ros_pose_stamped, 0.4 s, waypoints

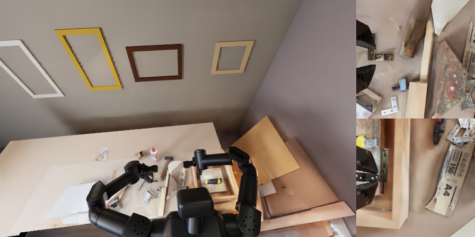R 413 -130 97, 0 -7 -100, 100 3 0, 15. L 396 277 70, -1 -26 -97, -100 5 0, 28. Camera -49 58 1336, 66 -3 -75, -7 -100 -2
right_pose: {position: {x: 0.4126, y: -0.1297, z: 0.0969}, orientation: {x: 0.694, y: 0.719, z: -0.026, w: 0.024}}
right_gripper: {position: 0.0153}
left_pose: {position: {x: 0.3963, y: 0.2769, z: 0.0701}, orientation: {x: 0.684, y: -0.718, z: 0.090, w: 0.096}}
left_gripper: {position: 0.0283}

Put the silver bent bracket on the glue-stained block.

right_pose: {position: {x: 0.4143, y: -0.1292, z: 0.1453}, orientation: {x: 0.695, y: 0.718, z: -0.025, w: 0.025}}
right_gripper: {position: 0.0069}
left_pose: {position: {x: 0.3963, y: 0.2772, z: 0.0701}, orientation: {x: 0.684, y: -0.718, z: 0.090, w: 0.096}}
left_gripper: {position: 0.0274}
